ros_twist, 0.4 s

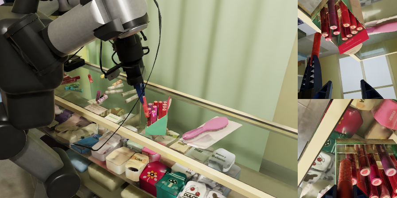R 317 -230 148, 15 -11 -98, 63 78 1, 16. L 383 -76 231, 9 -72 -69, 99 2 11, 30. Camera -156 -1016 648, 47 74 -48, 84 -54 -1

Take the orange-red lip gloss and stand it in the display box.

right_twist: {linear: {x: 0.003, y: -0.003, z: -0.031}, angular: {x: -0.03, y: 0.00, z: 0.00}}
right_gripper: {position: 0.000}
left_twist: {linear: {x: 0.000, y: 0.000, z: 0.000}, angular: {x: 0.00, y: 0.00, z: 0.00}}
left_gripper: {position: 0.030}
